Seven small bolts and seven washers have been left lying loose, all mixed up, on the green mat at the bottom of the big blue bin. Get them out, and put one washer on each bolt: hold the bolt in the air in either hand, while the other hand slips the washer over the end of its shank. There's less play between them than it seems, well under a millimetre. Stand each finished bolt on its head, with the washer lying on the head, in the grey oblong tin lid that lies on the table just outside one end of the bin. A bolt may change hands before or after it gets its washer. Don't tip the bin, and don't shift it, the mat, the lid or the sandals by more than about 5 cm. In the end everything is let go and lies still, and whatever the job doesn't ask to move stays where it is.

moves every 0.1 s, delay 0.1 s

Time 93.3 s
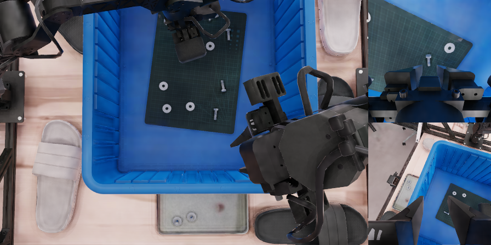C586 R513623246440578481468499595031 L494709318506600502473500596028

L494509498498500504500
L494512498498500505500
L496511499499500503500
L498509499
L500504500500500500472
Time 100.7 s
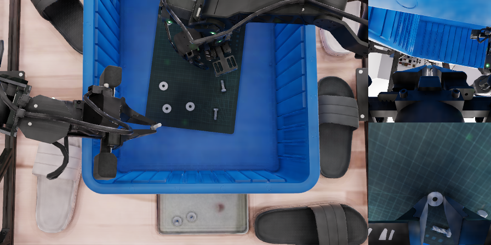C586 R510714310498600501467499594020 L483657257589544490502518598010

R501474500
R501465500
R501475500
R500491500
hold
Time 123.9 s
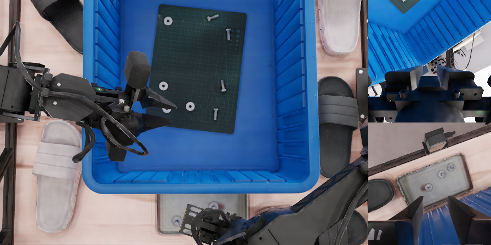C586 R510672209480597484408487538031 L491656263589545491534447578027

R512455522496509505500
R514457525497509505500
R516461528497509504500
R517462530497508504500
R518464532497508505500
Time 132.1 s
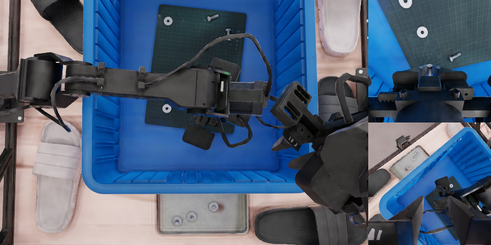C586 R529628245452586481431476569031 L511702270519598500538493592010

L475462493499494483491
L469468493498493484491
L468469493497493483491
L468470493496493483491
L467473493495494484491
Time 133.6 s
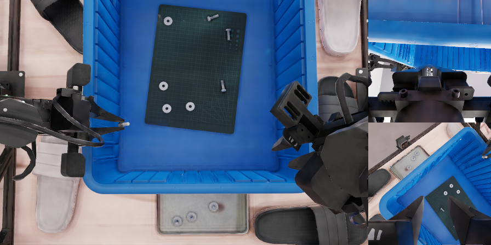C586 R529628245452586481431476569031 L466658258585553492504508600010

L481487496493498493491
L494496499498499498491
hold
hold
hold
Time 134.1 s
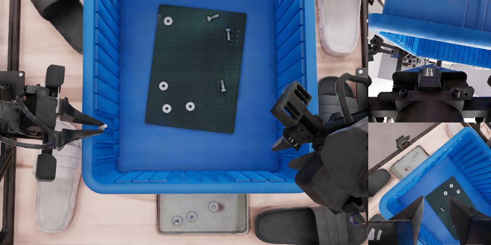C586 R529628245452586481431476569031 L460654257589544491502517599010

R495504500500501499500
R481519502501504496500
R464538506502508492500
R450559512502512487500
R444576519502514484500
R445590527502516482500
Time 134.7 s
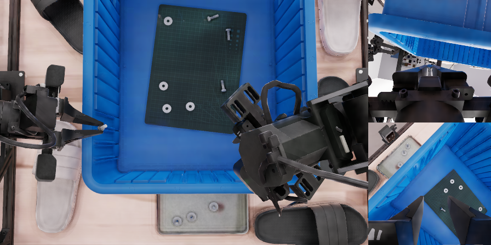C586 R511651250464593491439484578031 L460654257589544490502517599010

R453599534502517481500
R464602539501517482500
R477597540501516483500
R488585537501514485500
R496566529500511489500
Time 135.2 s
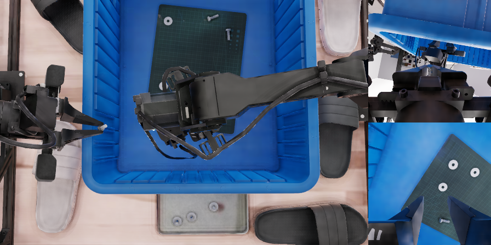C586 R497695267490600499459497591031 L460654257589544490502517599010

R499540517500507494500
R500516507500503498500
R499502500
hold
hold
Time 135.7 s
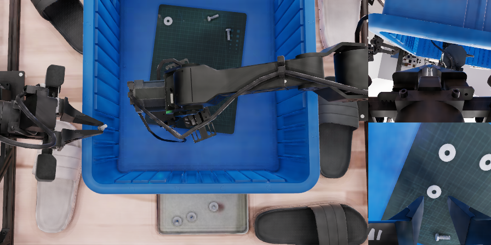C586 R497710274498600500466499594031 L460654257589544490502517599010

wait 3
R500503500
R499506499
R500509500
R500509499
R500508499
R500507500
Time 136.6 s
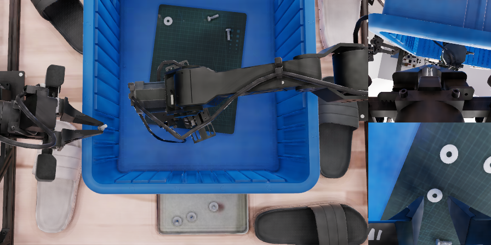C586 R497713273498600500466499594031 L460654257589544491502517599010

R500506500
R500505500
R500503500500500499469
R501502500500500499469
R501501500500500500480
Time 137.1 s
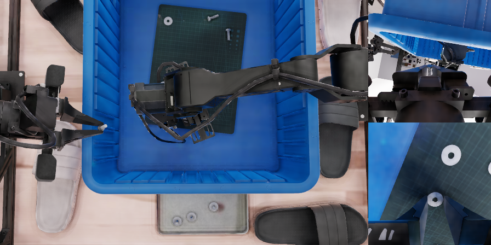C586 R497714273498600500466499594020 L460654257589544491502517599010

R501501500500500500480
R500501500500500500480
R501493500
R501485500
R501474500
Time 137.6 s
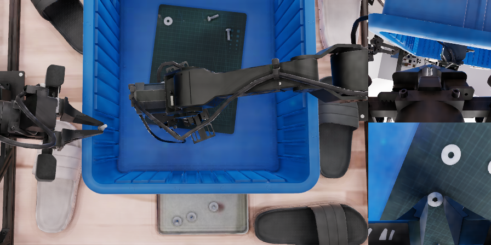C586 R497712273498600500466499594020 L460654257589544491502517599010

R502465500
R501477500
R500492500
hold
hold
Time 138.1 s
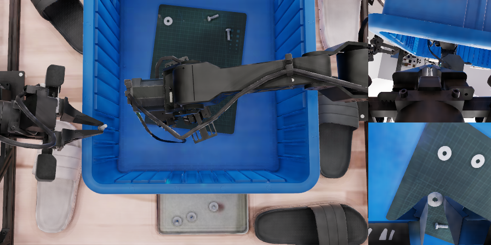C586 R497703273498600500466499594020 L460654257589544491502517599010

hold
R500495499500501502490
R500485496499503505490
R500469491498507511490
R501455487496510516490
R504445484494512519490
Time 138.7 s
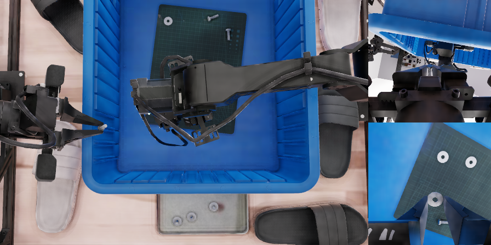C586 R497695271488599499473498596020 L460654257589544491502517599010

R508440483491513521490
R513439484490513522490
R517441484488512521490
R521447486488510519490
R520455489489509517490
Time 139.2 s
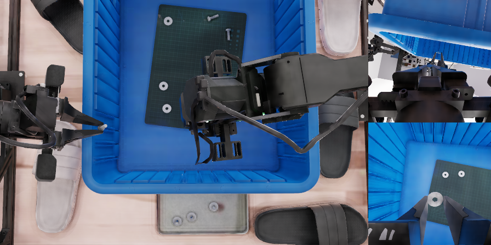C586 R503663262450586490495509599020 L460654257589544491502517599010

R517468492491507512490
R511481495494504507490
R505493498497501503490
hold
hold
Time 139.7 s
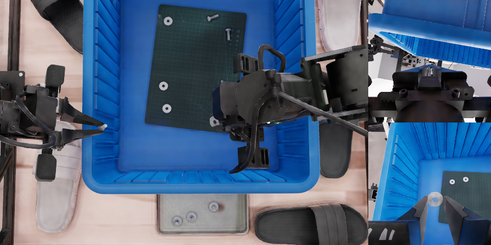C586 R507654260439578486500518598020 L460654257589544491502517599010

hold
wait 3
L504500499
L515500497
L531500494
L545502493
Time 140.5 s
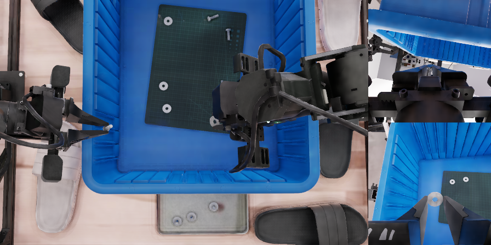C586 R507654260439578486500518598020 L466654256589544491502517599010

L554507494
L559513498
L558517501
L552519505
L542518506
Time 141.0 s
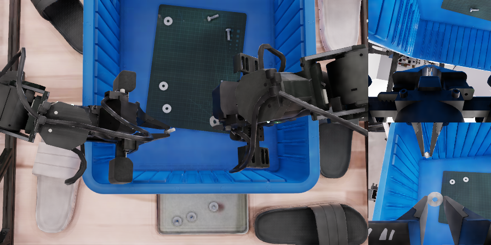C586 R507654260439578486500518598020 L493661256589545491501517599010

L526513504
L511505501
L502501500
hold
hold
